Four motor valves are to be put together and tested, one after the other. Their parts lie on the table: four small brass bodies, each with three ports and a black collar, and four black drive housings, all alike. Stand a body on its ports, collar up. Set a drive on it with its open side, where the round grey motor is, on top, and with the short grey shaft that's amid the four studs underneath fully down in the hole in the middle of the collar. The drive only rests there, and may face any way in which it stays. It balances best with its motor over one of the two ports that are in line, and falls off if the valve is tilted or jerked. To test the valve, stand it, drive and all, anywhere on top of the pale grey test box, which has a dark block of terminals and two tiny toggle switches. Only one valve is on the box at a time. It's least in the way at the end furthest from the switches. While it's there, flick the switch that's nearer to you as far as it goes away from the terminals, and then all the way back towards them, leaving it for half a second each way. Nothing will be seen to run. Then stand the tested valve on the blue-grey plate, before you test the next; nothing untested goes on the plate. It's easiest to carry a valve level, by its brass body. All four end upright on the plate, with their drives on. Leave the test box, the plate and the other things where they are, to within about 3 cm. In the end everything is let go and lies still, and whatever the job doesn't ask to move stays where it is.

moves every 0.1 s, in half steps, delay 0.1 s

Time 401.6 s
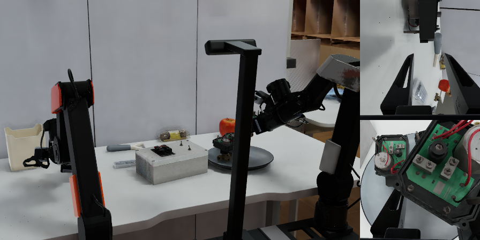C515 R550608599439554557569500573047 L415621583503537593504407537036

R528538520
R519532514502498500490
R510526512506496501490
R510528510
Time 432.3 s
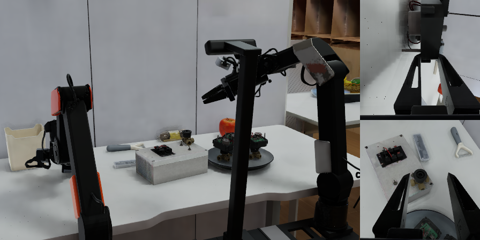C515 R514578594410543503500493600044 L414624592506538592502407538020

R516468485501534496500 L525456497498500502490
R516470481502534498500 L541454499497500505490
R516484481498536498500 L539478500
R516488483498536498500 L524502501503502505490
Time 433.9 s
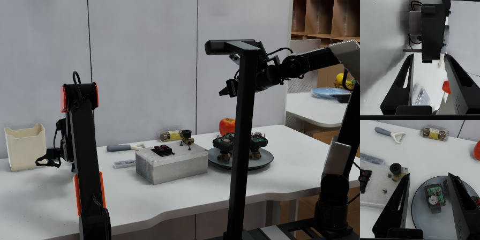C515 R530571585446539575581498559044 L421625591505542591504409542036

R512496492505512507500
R512498490503510505500
R510500492501508504500
R505500497
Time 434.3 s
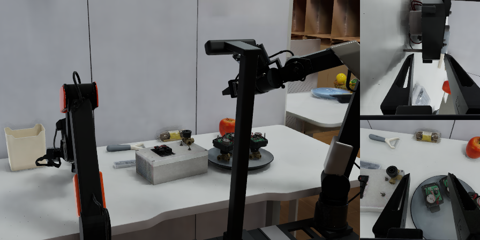C515 R532570584451535580585499553044 L422625591505542591504409542036

hold
hold
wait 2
L498492481
L496482462
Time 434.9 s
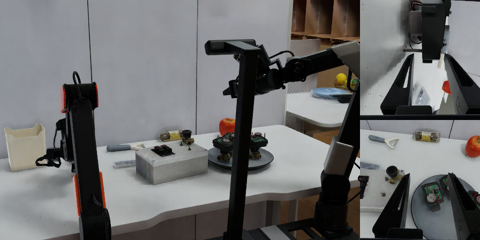C515 R533570584452535580586500551044 L422625590505542591504409542036

L471472463504498499495
L452466475508496500495
L452476486506496499500
L458484497504496499491
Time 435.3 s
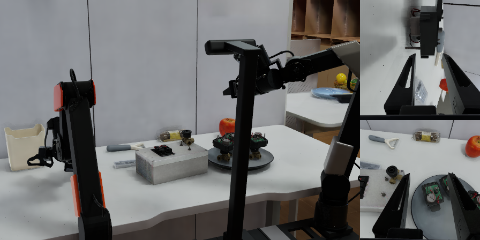C515 R533570584452535580586500551044 L417621585505540592503408540032

L462490504504498501491
L464492506504498501495
L470498506
L476500505502498498500
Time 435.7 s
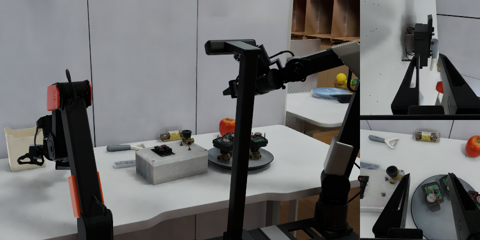C515 R533570584452535580586500551044 L410619585504538593502407537023

L481500504
L481502504
L481500504502500500500
L481498504
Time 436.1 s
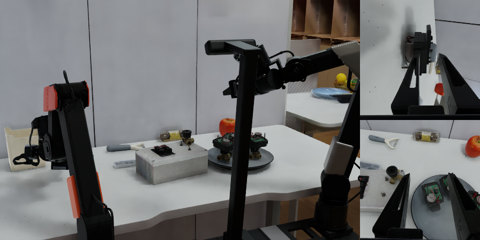C515 R533570584452535580586500551044 L407619585503537593502407536023

L485500503
L491500502
L496502501
hold
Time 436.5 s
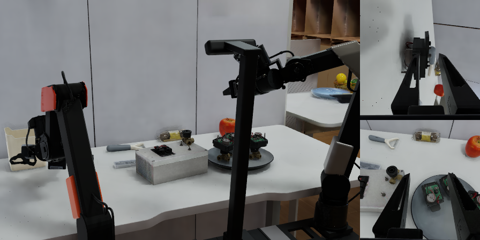C515 R533570584452535580586500551044 L405619586503536593502407536023

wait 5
L502506519
L501510533498502498500
L504512529
L507514526498504500500
L507514524
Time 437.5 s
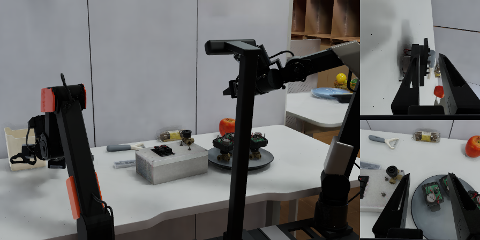C515 R533570584452535580586500551044 L404620590504536593502407536023

L507512524
L506512520496502499500
L505508515
L505506515
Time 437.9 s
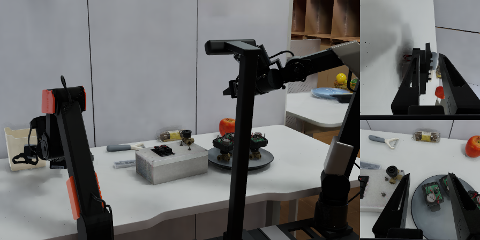C515 R533570584452535580586500551044 L404622594506537593502407537023

L507506516
L507508516
L505508513
L504506509500500498489
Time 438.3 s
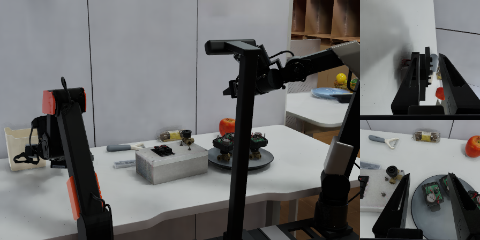C515 R533570584452535580586500551044 L405622596506537593503407537023

L505504505500500498489
L505500503500500500494
L505498503
L505498503
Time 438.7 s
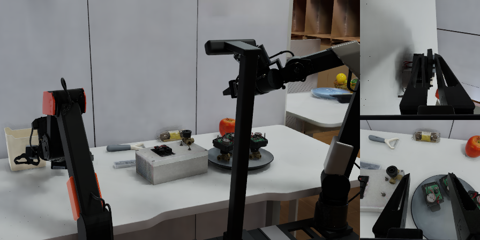C515 R533570584452535580586500551044 L405623597506537593502407537013

L505498503
L503498503500500500487
L502498500500500500487
L500500500500500500494
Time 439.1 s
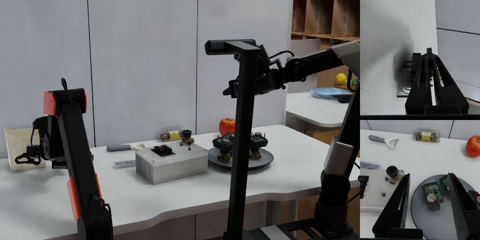C515 R533570584452535580586500551044 L405623597506537593502407537006

L500500500500500500494
L502500500500500500494
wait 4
L499474496
L497448493498500500494
L491420467494500501494
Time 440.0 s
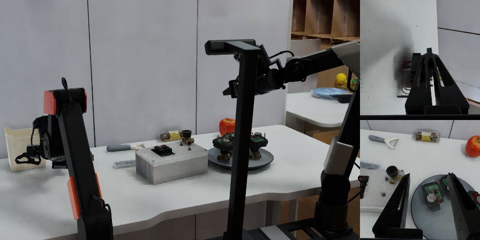C515 R533570584452535580586500551044 L406623596506540592500408540006

L484396443493500505494
L484396423492502510494
L491402418492506517494
L497424448491512523494
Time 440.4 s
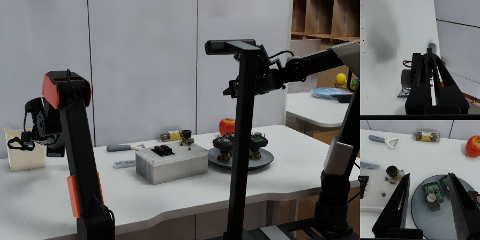C515 R533570584452535580586500551044 L405612586508550586504413550006

L498438479492518527494
L497458514492522529494
L496476530488522528494
L507496534484524527494
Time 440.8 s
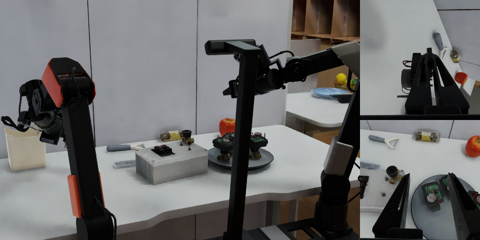C515 R533570584452535580586500551044 L405602582509558581527420554006

L520514531481524522494
L532524521479526520494
L535526516479526520494
L539526508479526520494
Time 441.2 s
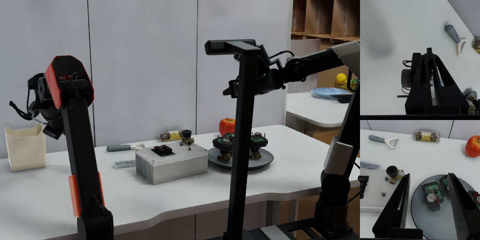C515 R533570584452535580586500551044 L408604586511569572547433557006

L540524505479528520494
L541524499480530518494
L540524494480530518494
L539524490480528518494
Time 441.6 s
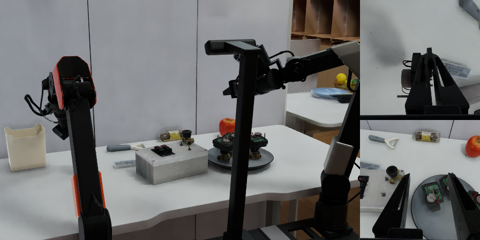C515 R533570584452535580586500551044 L417610586513581557569451554006

L541522488480528516494
L540520486480530516494
L540518484480532516494
L537516481480532516494
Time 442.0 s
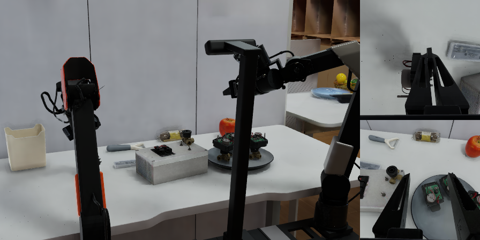C515 R533570584452535580586500551044 L425614583512590542584468544006

L537516479481532514494
L534516477481530514494
L534516477481532514494
L532514476481532514494
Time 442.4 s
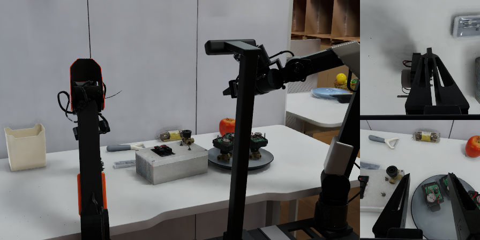C515 R533570584452535580586500551044 L431617578510596526595483527006

L530514476481532512494
L528516473479532512494
L527516471481532512494
L518510483488520508494
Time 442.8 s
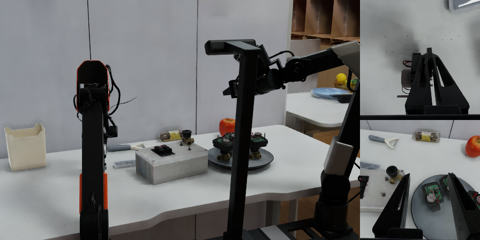C515 R533570584452535580586500551044 L437619573505599512600494506006

L514514485489516506494
L508516483489518506494
L512516484489518506494
L509512488491514504494
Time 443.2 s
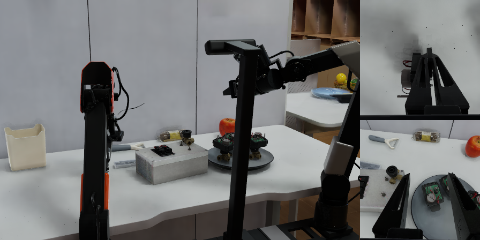C515 R533570584452535580586500551044 L440621570502600504600499494006

L504512489493508503494
L502516492495504503494
L500516492498504502494
L501514494498506502494
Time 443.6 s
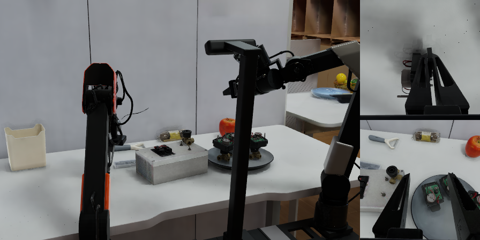C515 R533570584452535580586500551044 L441624568500600500599500488006

L499508494
L499504496
L498504498498500500509
L498506498
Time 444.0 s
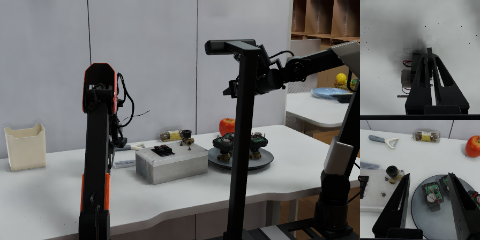C515 R533570584452535580586500551044 L441625568499600500599501486006

L498506498500500500517
L498504498498500500517
L498502498498500500510
hold
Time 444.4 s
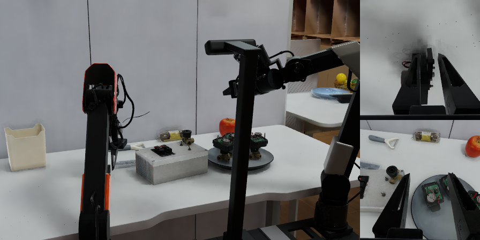C515 R533570584452535580586500551044 L441626568499600500599501486022

hold
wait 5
L500476500
L500450500
L498446502502488498500
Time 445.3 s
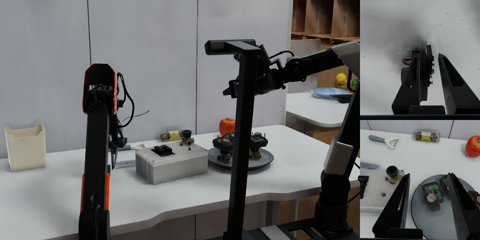C515 R533570584452535580586500551044 L441624567499600498599500486022

L496456499503476497500
L491476494499466494518
L487488493500462492518
L487496493500462492529
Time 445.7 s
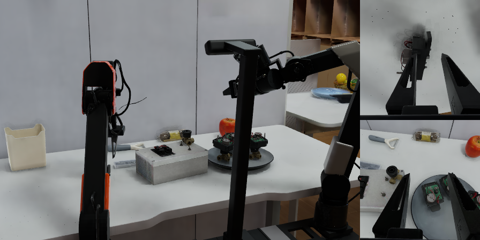C515 R533570584452535580586500551044 L441616567501600499600499500030

L488494491498462491520
L490494490498462491534
L488494489498462491524
L490496492498462491513
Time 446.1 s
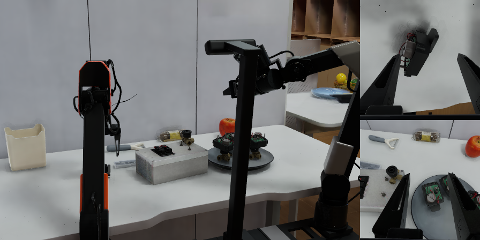C515 R533570584452535580586500551044 L439616565508600499595493530075

L488496489495460493500
L490498490495462493500
L490500490496462491500
L490500490494462490500
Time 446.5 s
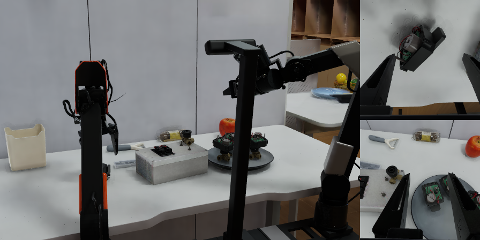C515 R533570584452535580586500551044 L437616563514599499583489554082

L490498490493462492500
L490500490491462492500
L492502490491464492500
L490502490490464492500
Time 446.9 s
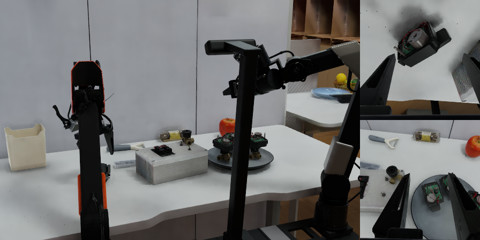C515 R533570584452535580586500551044 L436616562519598499565488575082

L492504490490462492500
L490506490490462492500
L491504492490464492500
L491504492488462491500
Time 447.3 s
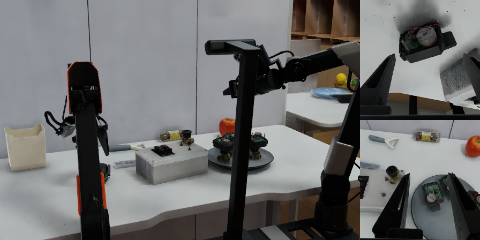C515 R533570584452535580586500551044 L435616560524597498546490588082

L491504492488462491500
L490504492488464491500
L490504490488464491500
L493504494491478494500
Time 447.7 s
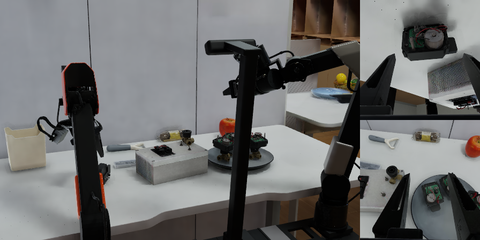C515 R533570584452535580586500551044 L434617559531595497519497598082

L497502497497492497500
hold
hold
hold
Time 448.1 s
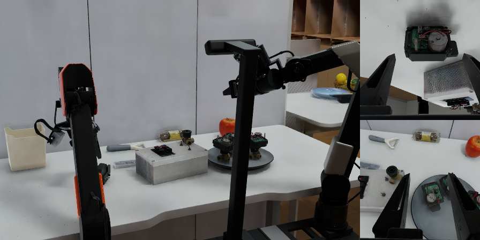C515 R533570584452535580586500551044 L433617558533594496513499599082

L506516499500500502500
L510528500
L513532497
L513524497502500502500
L509514496
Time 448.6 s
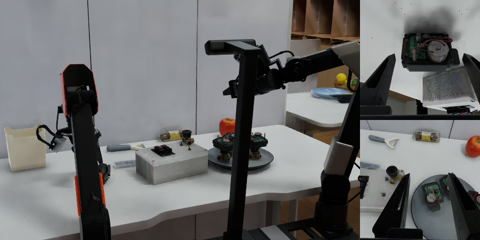C515 R533570584452535580586500551044 L434622559533594497512499599082

L509508496
L509510498
L509512498
L509514498
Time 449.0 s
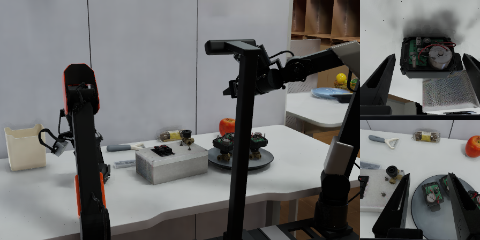C515 R533570584452535580586500551044 L435625558532595498511499599082

L509512498
L507510497
L505504497500502502490
L504500499500502502490
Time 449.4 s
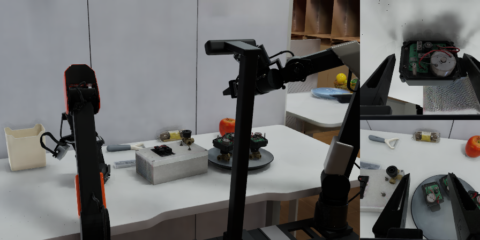C515 R533570584452535580586500551044 L436627558532595497511499599082

L502498500500502502494
hold
hold
hold
